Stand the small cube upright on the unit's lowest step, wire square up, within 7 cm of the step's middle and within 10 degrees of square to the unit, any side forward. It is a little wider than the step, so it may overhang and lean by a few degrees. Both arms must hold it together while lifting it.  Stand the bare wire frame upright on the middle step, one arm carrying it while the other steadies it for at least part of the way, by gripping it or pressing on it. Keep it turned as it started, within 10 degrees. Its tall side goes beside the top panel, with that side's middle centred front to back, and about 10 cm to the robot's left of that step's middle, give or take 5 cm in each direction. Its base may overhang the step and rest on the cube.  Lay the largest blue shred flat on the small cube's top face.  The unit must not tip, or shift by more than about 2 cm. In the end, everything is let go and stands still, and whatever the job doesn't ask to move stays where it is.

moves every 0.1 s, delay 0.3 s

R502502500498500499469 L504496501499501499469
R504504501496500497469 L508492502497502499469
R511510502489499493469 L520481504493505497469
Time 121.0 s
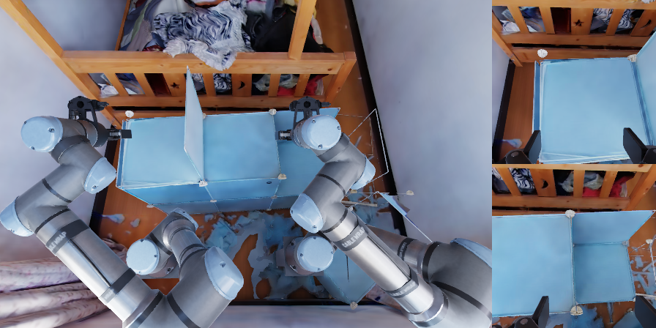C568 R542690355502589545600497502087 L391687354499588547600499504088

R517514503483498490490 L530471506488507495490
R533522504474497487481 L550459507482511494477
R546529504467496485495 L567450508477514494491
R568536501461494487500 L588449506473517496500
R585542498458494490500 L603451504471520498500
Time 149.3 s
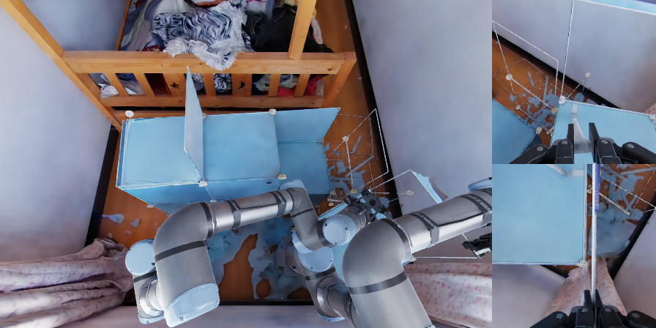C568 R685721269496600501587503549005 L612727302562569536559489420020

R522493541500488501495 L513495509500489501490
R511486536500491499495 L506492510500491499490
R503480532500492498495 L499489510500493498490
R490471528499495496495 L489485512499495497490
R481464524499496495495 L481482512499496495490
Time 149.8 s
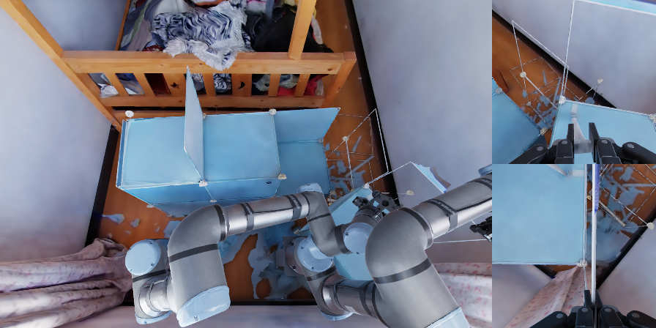C568 R696721282494600501579504561005 L618725304555570545570490430020

R469454519499499494495 L471474514499498494490
R462447515499500493495 L465469515499500492490
R457442512500502493495 L462464515499502492490
R454439509500503492495 L461460516500503492490
R456435506500504493495 L463455516500504493490
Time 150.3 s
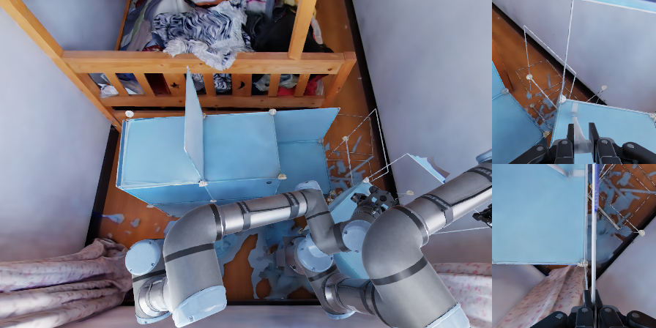C568 R693712290498600500575502566005 L614720307556568548574487434020

R458432505500504494495 L465450516500505494490
R464430504500505495495 L471443516500505495490
R469429503500505497495 L476439516500505497490
R478433504500505498495 L484439516500505499490
R485438504500505500495 L490440516500505500490
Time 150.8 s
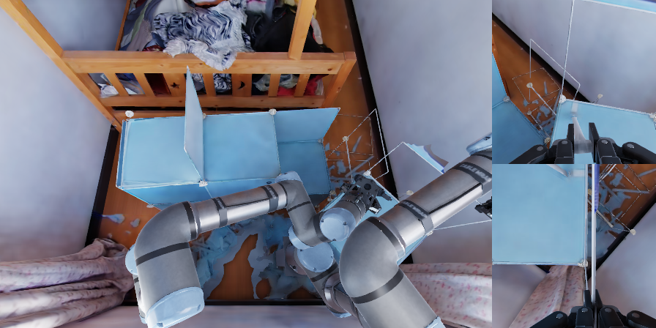C568 R680693293506600499577496563005 L603707312562563546570481432020

R494448505500505502495 L498446516500505502490
R500458506500504503495 L504452516500505503490
R508472508500504505495 L511460518500504504490
R514482510501504506495 L515467519500504505490
R520495513501504507495 L522477523501504507490
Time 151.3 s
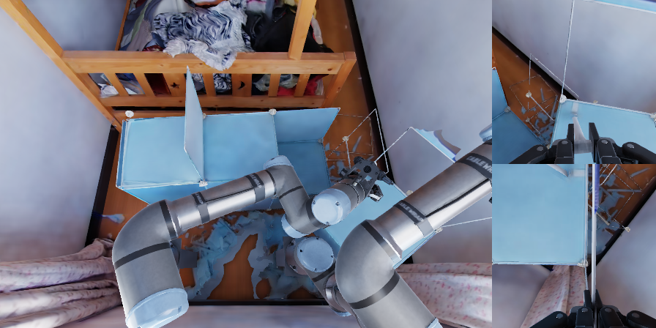C568 R674673294508600499580494559005 L598688318565562543566480428020

R525505516502504508495 L527485526501504508490
R526515521502504509495 L528493531501504509490
R525523524502504510495 L528499534501505510490
R519525526502504509495 L522503537501505509490
R513525528501505508495 L517506539501505508490
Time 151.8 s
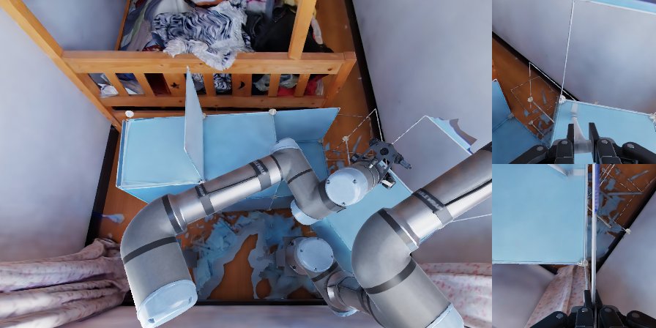C568 R678668297503600499583498556005 L602679323564565541565483426020

R502520530501505506495 L507506542501505506490
R494516532501505505495 L500505545501505505490
R481509537501506504495 L489502552501506504490
R472504541501507503495 L481500557500507503490
R463499544500508501495 L473499563500508502490
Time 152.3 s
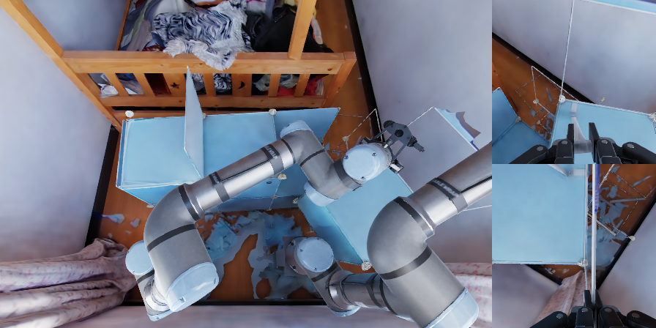C568 R684674305494600501585505552005 L608678335560570539562490422020

R456494545500509500495 L468498567500509500490
R452493546500510499495 L465498569499510500490
R449493547500510499495 L463497570499510499490
R449494546499511499495 L464499571499511499490
R448495547499511499495 L465501572499512498490
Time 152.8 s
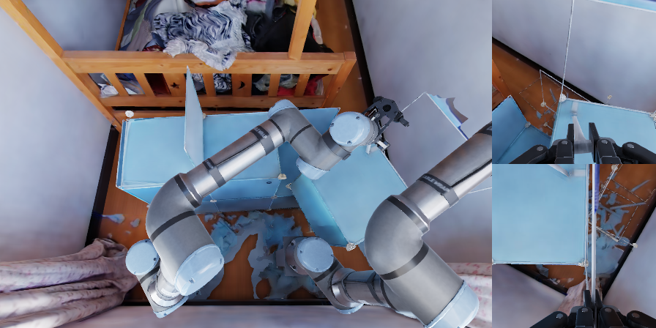C568 R675675317492600502589506545005 L603678353561571535556492418020

R448497546499512498495 L467503573499512498490
R449499546499512498495 L469506574499513498490
R448501545499513498495 L471509574499513498490
R448501545499513498495 L472511574498513497490
R449502542498513497495 L473513569498513497490
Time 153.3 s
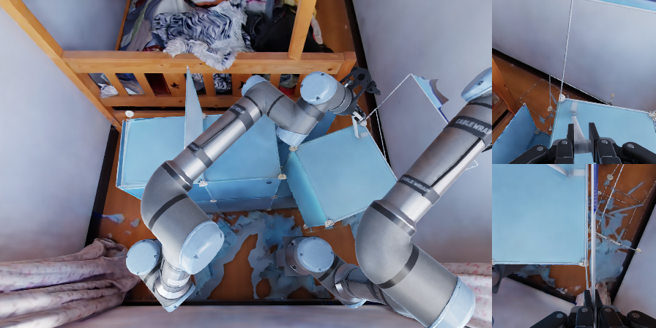C568 R662673330493600502593505536005 L593676372565571528547491412020

R449502539498512497495 L473514565498512497490
R453503535498511497495 L475514558498511497490
R456503531498510498495 L476513551498510497490
R462506526499508498495 L480515543498509498490
R468508522499507499495 L483516536498507498490
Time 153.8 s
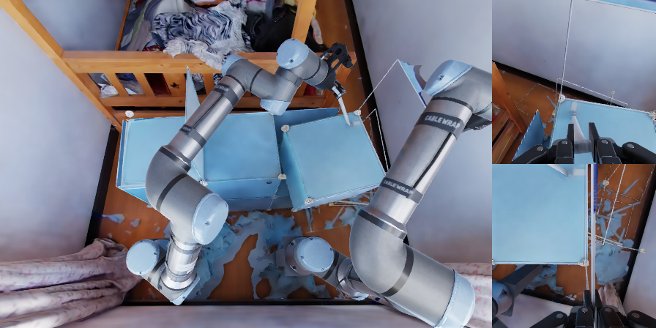C568 R646673343497600502597503523005 L584679394570569518535489407020

R476513517499505499495 L487519526498505499490
R482516513499503499495 L490521519498503499490
R488516509 L493520512
R492515506 L495518508
R495511504 L498514504
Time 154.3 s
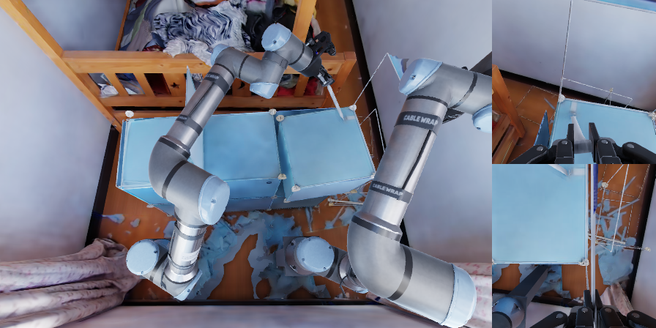C568 R634675351499600500599501514005 L577683408573567510526487404020

R497507502 L499510502
R498504501 L500508501
R499503501 L501506501
R499502501 L501505500
L501504500
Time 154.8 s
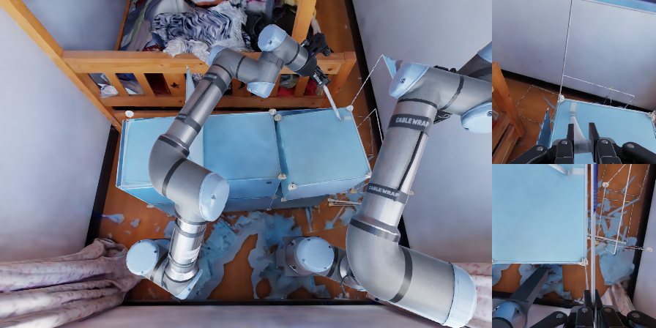C568 R632678353500600500599500513005 L575686411574567509525486404020

L501504500
L501504500
L501504500
R500501500 L501505500
R500502500 L501506500
R500503500 L501506500
R500504500 L501506500
R500503500 L500504500
R500502500 L500504500
R500502500 L500503500
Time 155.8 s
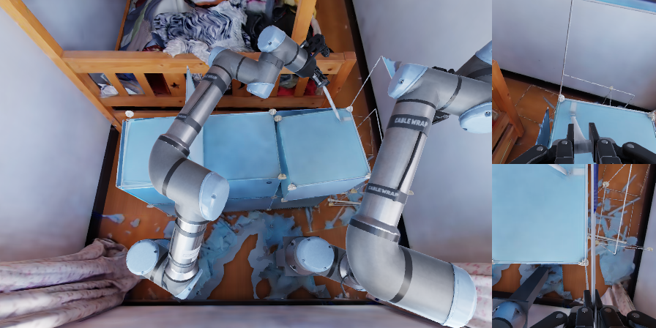C568 R631679353500600500599500513005 L575688411574567509524485404020

R500502500 L500503500
R500503500 L500504500
L500503499
R500502500 L500503499
R500502500 L500503499
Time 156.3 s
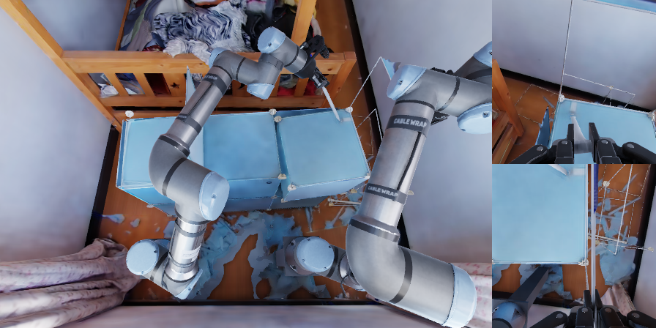C568 R631680353500600500599501513005 L575689411574567508524485404020

R500502500 L500503499
R500500500 L500500500
hold
R500499499 L500499500
R501499499
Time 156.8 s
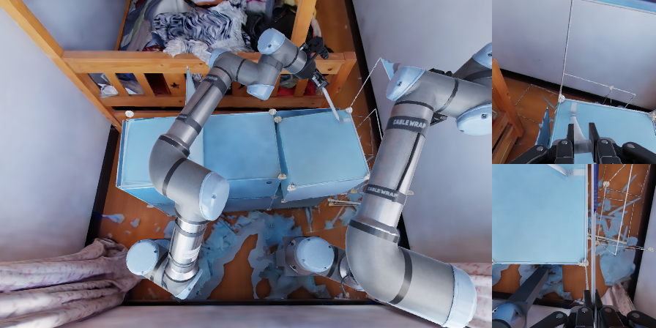C568 R631681353500600500599500513005 L575690411574567509524485404020

R501499499
R501499499
R501499499
R501500499 L500500500
R501501499 L500502501
R501502499 L499503501
R501502499 L499503501
R500503500 L499504501
R500504500 L499504501
R500504500 L499505501
R500500500 L500500500
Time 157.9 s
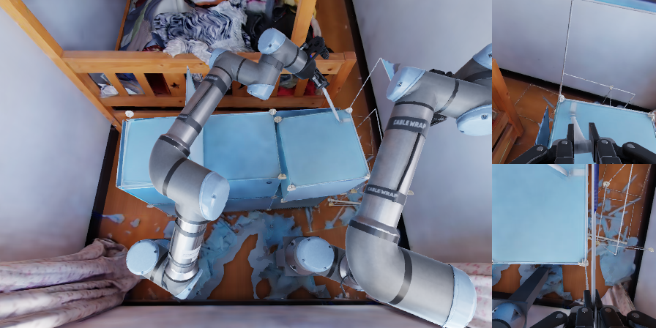C568 R632681353499600500599501513005 L575690411574567508524485404020

R500500500
hold
hold
hold
hold
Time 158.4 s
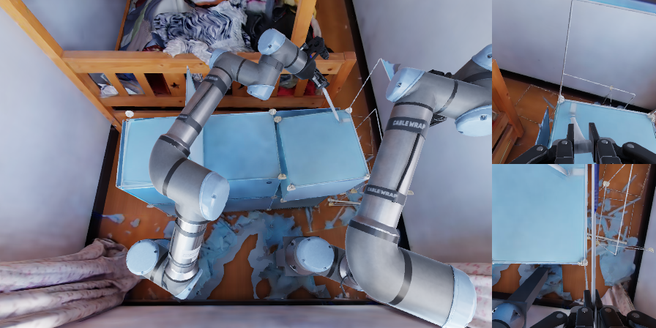C568 R632682353500600500599500513005 L575690411574567508524485404020

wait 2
R500501500 L500502500
R500502500 L500504500
R500503500 L500506500
R500504500 L500507500
R500504500500500500540 L500507500500500500540
R499503500500500500540 L499507500500500500540
R499503500500500500540 L499506500500500500540
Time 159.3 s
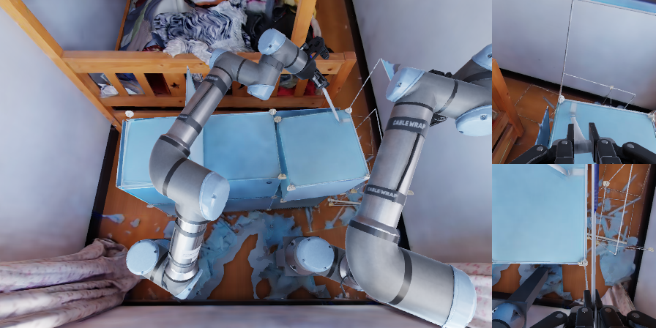C568 R632682353500600500599500513005 L575690411574567509524486404020

R499502500500500500540 L499506500499500500540
R499501500500500500540 L499505500499500500540
R500501500500500500537 L499502501500500500529
R500500500500500500522 L500502500500500500515
R500500500500500500521 L500502500500500500506
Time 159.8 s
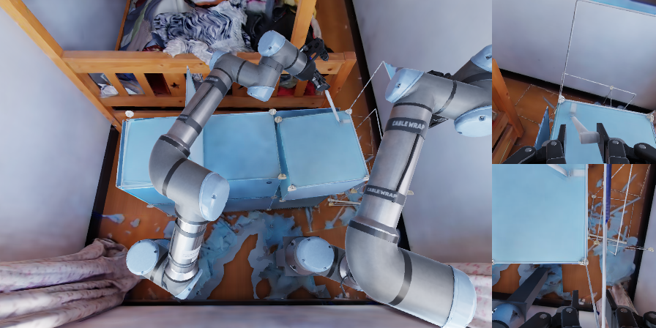C568 R632683353500600500599500513036 L575691411574567509524486404044

R500500500500500500514 L500502500500500500505
hold
hold
hold
hold
